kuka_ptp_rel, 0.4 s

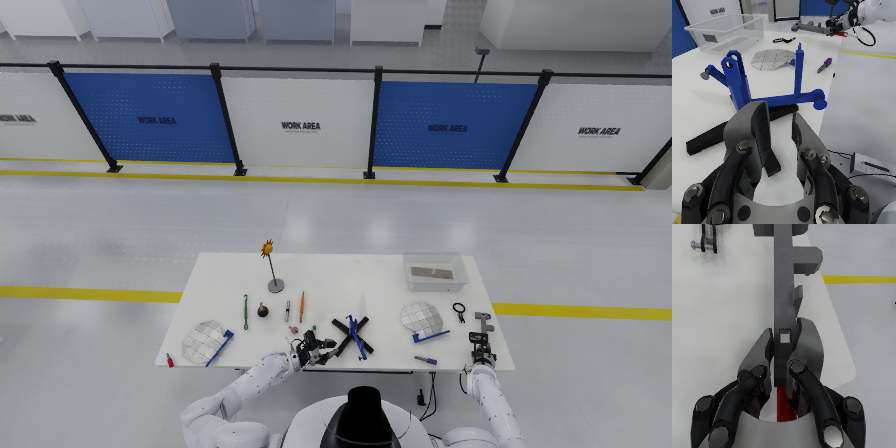R joints -91 -43 81 -82 -56 23 11, 454 -557 58, 80 -40 -45, -25 -90 35, 21. L joints 55 -50 -26 -73 65 -28 38, 410 54 123, 35 -94 0, -94 -35 0, 20. Camera -101 44 1323, 70 2 -71, 3 -100 0

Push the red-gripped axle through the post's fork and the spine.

R: PTP_REL {A1 -0.15, A2 0.03, A3 0.07, A4 -0.13, A5 0.02, A6 0.04, A7 -0.03}
R: GRIP(0.0)
L: GRIP(19.9)
